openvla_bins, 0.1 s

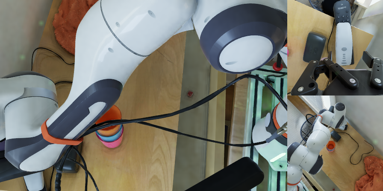R -301 156 882, -2 47 88, -97 21 -13, 75. Camera 967, 0 -44 -90

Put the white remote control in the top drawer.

128 128 128 128 128 128 218
